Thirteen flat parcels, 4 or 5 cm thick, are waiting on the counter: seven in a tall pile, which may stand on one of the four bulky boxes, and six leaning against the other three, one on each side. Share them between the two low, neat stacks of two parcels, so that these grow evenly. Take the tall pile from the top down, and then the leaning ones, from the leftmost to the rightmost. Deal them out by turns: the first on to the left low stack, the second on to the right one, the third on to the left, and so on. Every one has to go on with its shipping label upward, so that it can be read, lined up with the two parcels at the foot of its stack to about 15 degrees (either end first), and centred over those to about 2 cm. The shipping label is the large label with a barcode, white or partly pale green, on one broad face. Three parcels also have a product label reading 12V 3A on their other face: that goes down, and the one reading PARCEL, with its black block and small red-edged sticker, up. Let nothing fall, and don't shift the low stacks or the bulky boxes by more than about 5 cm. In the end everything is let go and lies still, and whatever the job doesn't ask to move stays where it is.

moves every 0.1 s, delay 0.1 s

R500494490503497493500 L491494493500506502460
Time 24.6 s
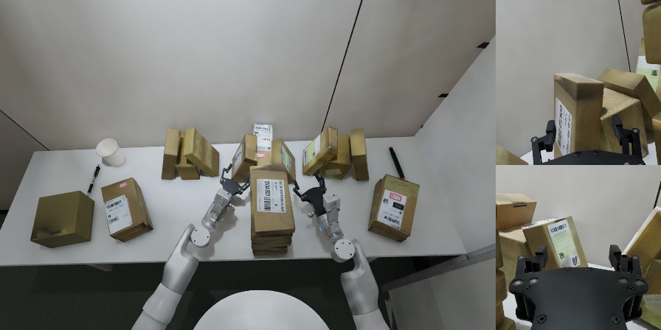C560 R539721363466495594406508467071e583730222 L485719371547492588587520455071e414728241

R501489480507494486500 L483488486500511504460
R502486474509492483500 L478483484500512507460
R502486473508492484500 L483482481499512508460
R502485474509493484500 L486480479499512510471
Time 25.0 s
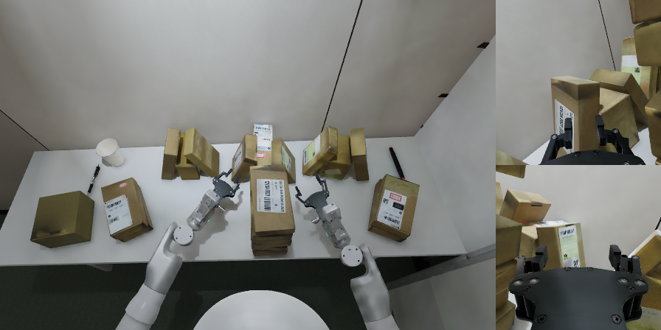C560 R539715353456494590414531460071e591725218 L479714364563498578576526440014e404723240

R502485474509493484500 L490480478500512511487
R502486474509492484500 L494479477501512511500
R503485474510492484500 L497478477501512511500
R503486474510493484500 L499478477502512511500
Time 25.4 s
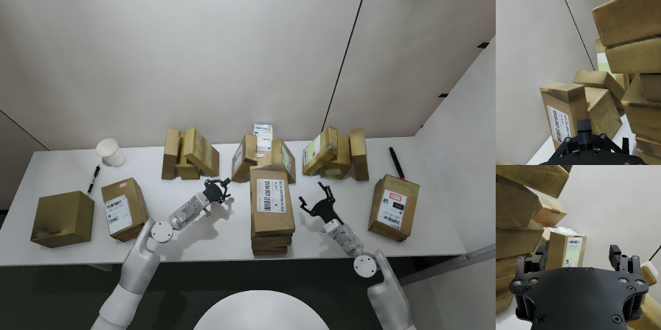C560 R540709343445493583428555458071e602717212 L477707354575509565558536427000e392714239

R502486474510493484500 L500478476503511511500
R501486475510492485500 L502480475504511511500
R502486476510492485500 L504481475504512510500
R502486476511492485500 L505482475505513509500
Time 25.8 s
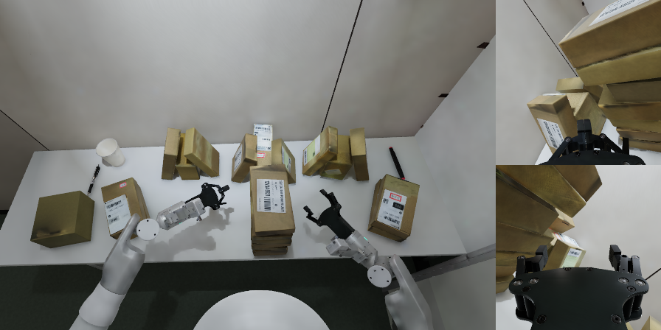C560 R541703333435495576448576461071e610708207 L477700343583519552539546420000e385705240

R502486476512492486500 L506482474506513509500
R502487477512493486500 L507483474506512509500
R502488477512493486500 L507483473507512509500
R501487477513492487500 L507485473508513508500
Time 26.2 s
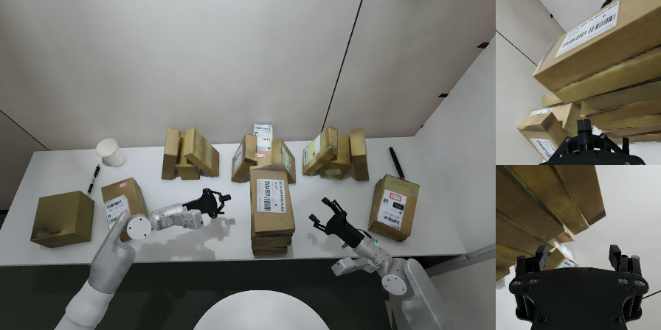C560 R541697323426496567469590471071e614701203 L480694332589527538517556419000e381699241

R501487478513492488500 L507486473509513507500
R502487478513492488500 L508487473509513507500
R502487478513492488500 L508488472509513508500
R502487480513493490500 L507489474509512507500
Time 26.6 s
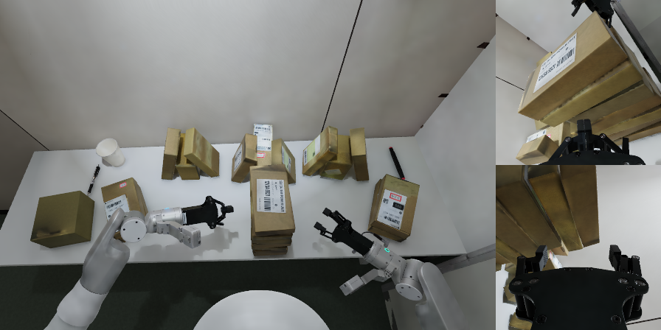C560 R541691314418498557488598487071e614699199 L483689321592532524496567425000e379695242

R502489482512494492500 L507491477509510506500
R502490486509495493500 L505493482507507505500
R501494493505497496500 L504493486506506504500
R500498497 L504494489505505503500
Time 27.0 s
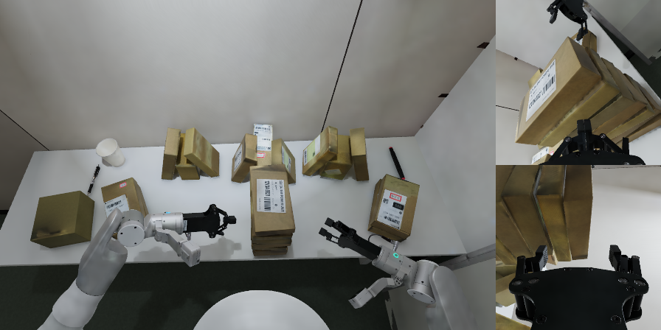C560 R542687308414499551499600499071e613699198 L485687313591537517483573434000e378693243

L503495490504504503500
R500499499 L503497491504504503500
L502497493504503502500e496490501
R499500498501500499500 L503497493503503502500e495489500
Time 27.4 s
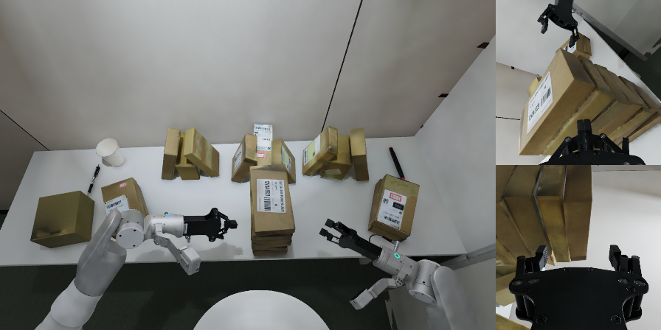C560 R542687308414499551499600499071e613699198 L486685310591539514477576439000e378691244

L502498492502503503500
R500500499 L503498493502503502500
L502499496
L501500498
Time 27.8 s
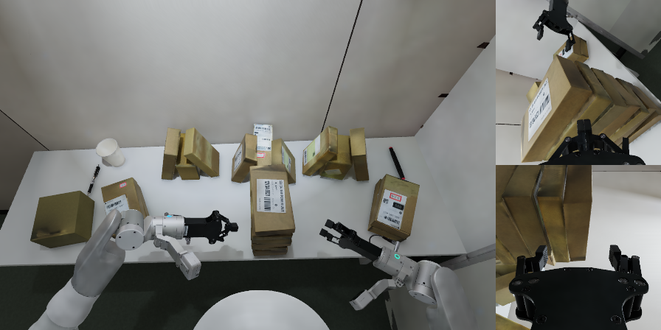C560 R542687307414500551500600500071e613699197 L486685308590541512474576441000e378689245

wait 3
L513504499
L526507500
L528504498
L522500497
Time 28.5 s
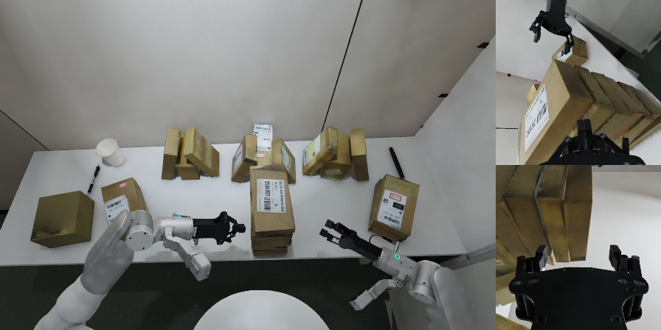C560 R542687307414500551500600500071e613699197 L494687307590541512473576441000e381692249

L520498498
L522498498
L523499498
L523499497e510503516
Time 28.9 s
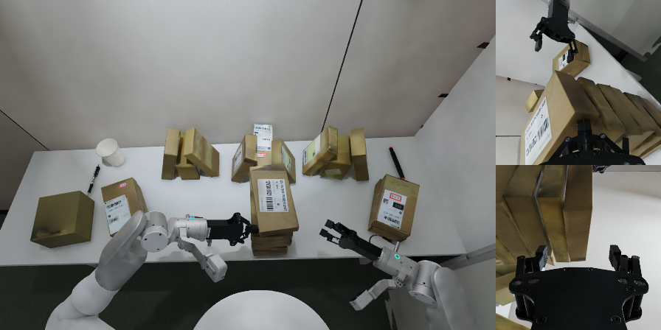C560 R542687307414500551500600500071e613699197 L502687307590541512473576441000e385696256

L522499497e510502516
L522499498
L504497498
L486495498
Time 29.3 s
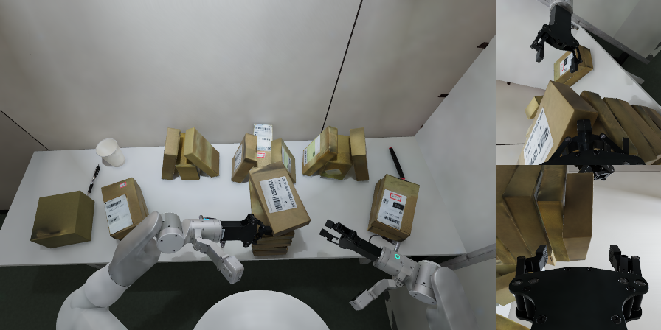C560 R542687307414500551500600500071e613699197 L509686305591541511473576441000e388696260

L485497501
L487498501
L487497500
L486497501
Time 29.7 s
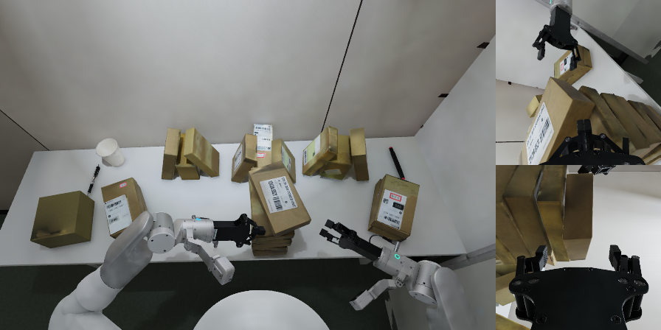C560 R542687307414500551500600500071e613699197 L503685305590541512473577442000e385694256

L488498501
L490499501
L491499501
L492498501
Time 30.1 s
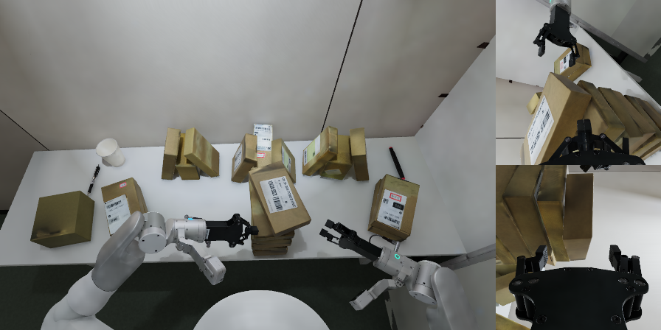C560 R542687307414500551500600500071e613699197 L499684305590541512473577442000e382693253

L492498502
L492499502e493491493
L494500502e494492495
L497501502
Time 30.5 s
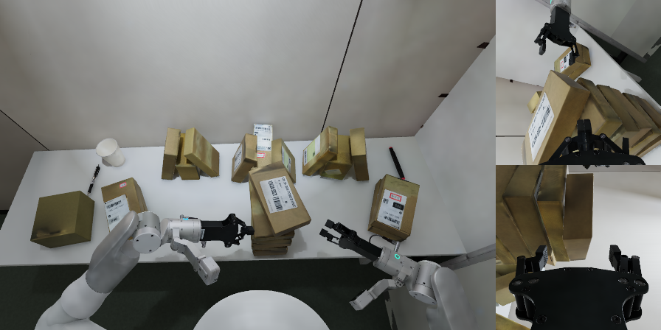C560 R542687307414500551500600500071e613699198 L496684305590541512473577442000e380691251

hold
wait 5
R496501504500494501500 L489499495500501499540
R492503508500488502500 L478498489500502498540
R484502512500492501500 L473496489501501499540
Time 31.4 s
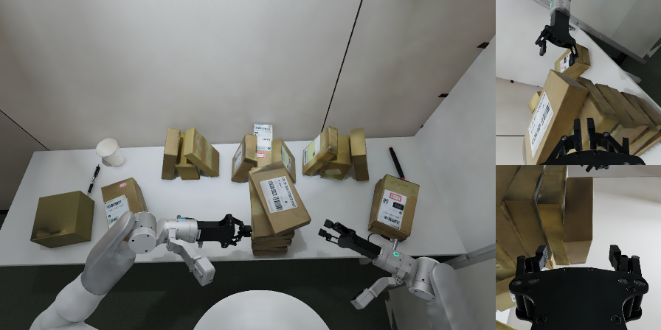C560 R540688308410498543498600500071e615698202 L492683303591539510474577442028e377686247

R476500514 L474493489503500501540
R471498512 L476487493505500503531
R471498511 L478484497506500504518
R478498508 L481480503508499504506
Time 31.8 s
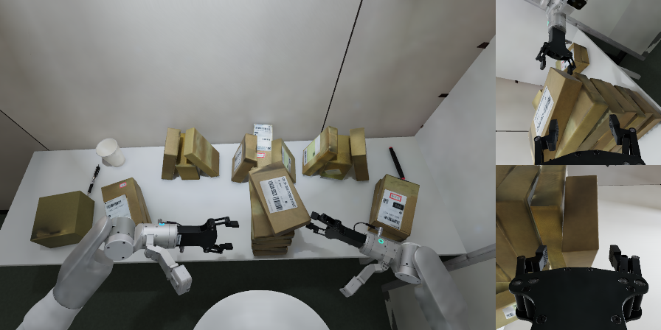C560 R530688314409498542498600499071e618697212 L482677300591540512471580447070e372677237

R484498505 L482479508508498504500
R492499503500500500460 L484478512508499503500
R497499501500500500460 L486477516508499503500
R499500500500500500460 L488477520507498501500
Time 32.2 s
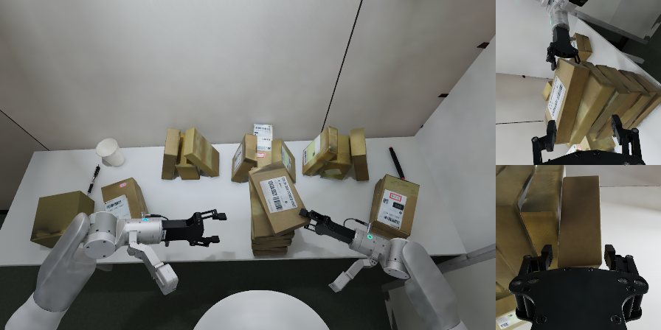C560 R526687316409498541497600499042e618698216 L476669305588543518468584455070e371673236

R499501500500500499460 L489479522507498500500e503505515
R499501500500500499460 L489484524506498499500e503503514
R499501500500500500460 L490487525505498499500
R500496500 L491490527504498498500
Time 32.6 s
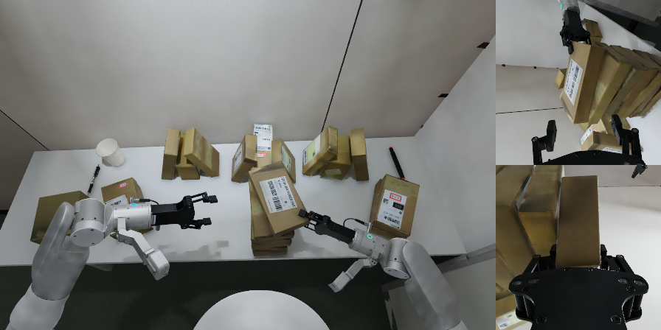C560 R526687316409498541498600499043e619698217 L471663315588541524470587461070e373676243

R500492500 L492491528504498497500
R500482500 L494495529503497497500e504501512
R500473500 L495497529503497497500e503499510
R494474502499495504490 L496499517502498498500
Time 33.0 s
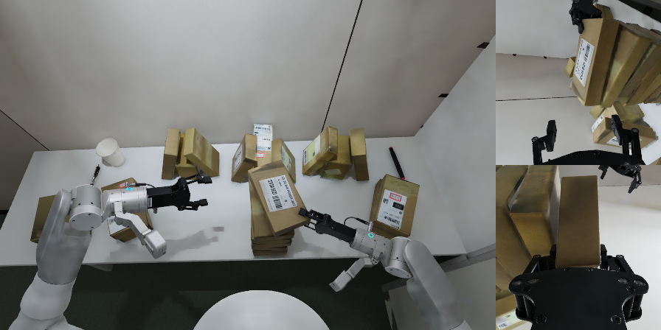C560 R526682316409499542498600498043e620696219 L468660326588536530475590465070e375678248

R489480504496491508490 L499499505
R485485507494490509490
R482485508493489509490
R480485509493489509490
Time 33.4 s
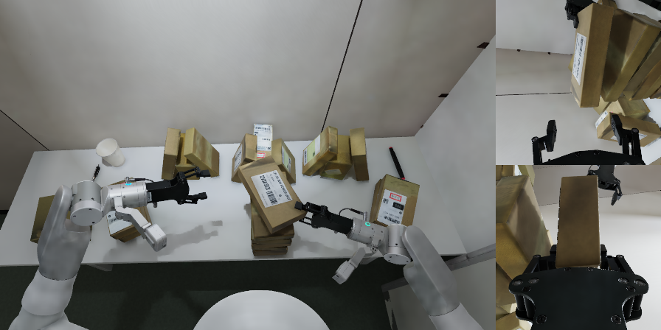C560 R520677317405492529488598488043e619697229 L468660328589535530476591465070e375678248

R480485509493489509490 Le498493497
R488489506496493505490 Le497492497
R490490505496495504490
R489490505495494505490
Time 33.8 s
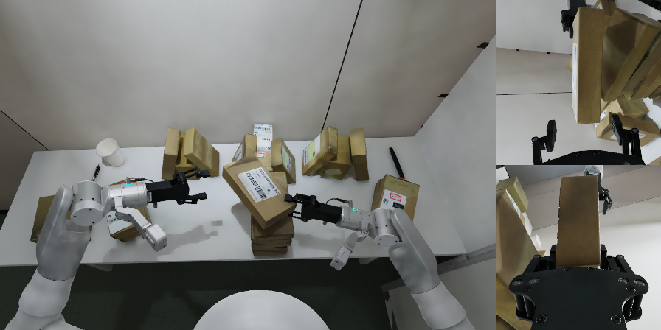C560 R514674320403486519482596477043e614701240 L468660328589535530476591465070e375677248

R488490505495493506490
R493492504497496504490
R495493503498497503490
R495492502498496503490
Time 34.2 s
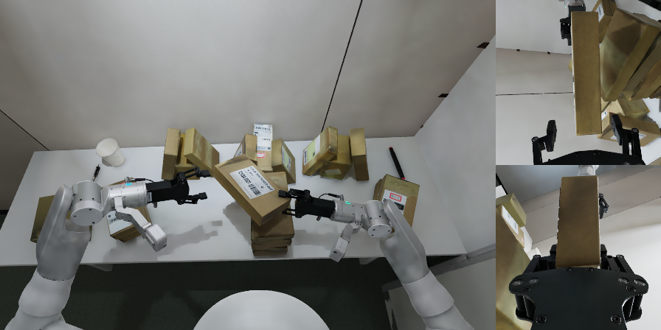C560 R511672322402483513480593471043e612702246 L468660328589535530476591465070e375676248

R494492502498496504490
R494492502498497504490 Le498493498
R494492502498497503490 Le498493498
R495491502498496503490
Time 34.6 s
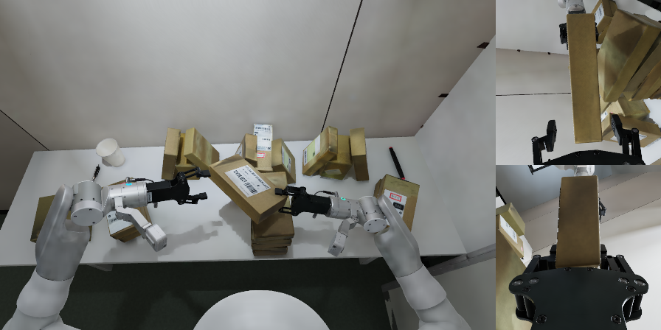C560 R508671322402479508478591466043e609703250 L468660328589535530476591465070e374675247

R497493502499497503490
R499495501
R500496500
R501496500
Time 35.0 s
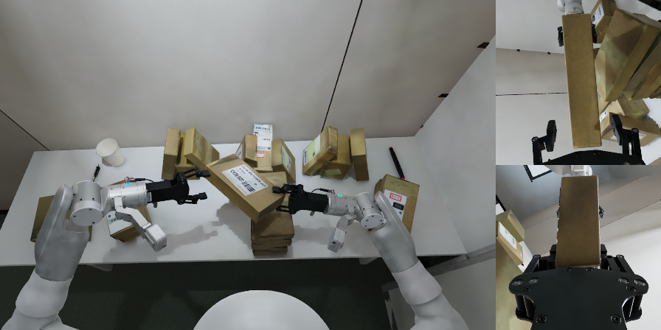C560 R507670323403478506477591464043e608704252 L468660328589535530476591465070e374675247

R501496500
R500497500
R500497501
R501498501
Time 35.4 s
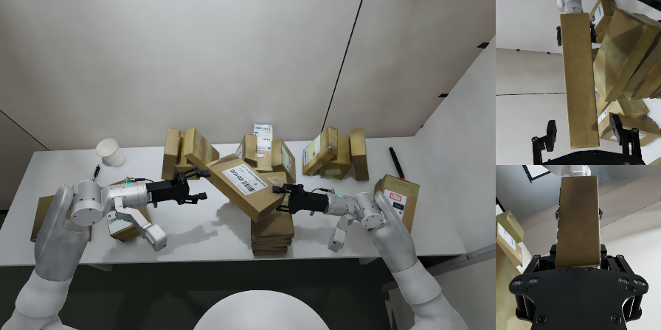C560 R507669323403477506477590465043e608704252 L468660328589535530476591465070e374675247

hold
hold
hold
L512504502
L521507504
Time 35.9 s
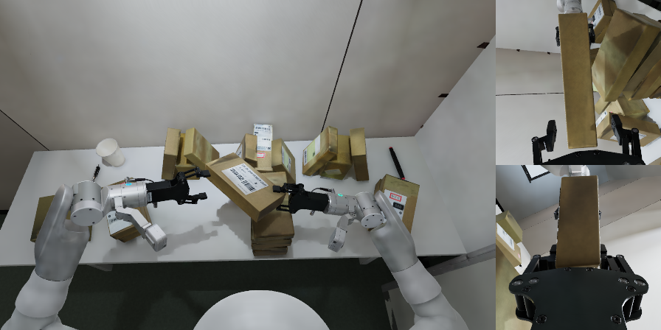C560 R507669323403477506476590465043e608703252 L469660328588535531476591465070e375675248

L518506502
L514504503
L513505505
L513505504
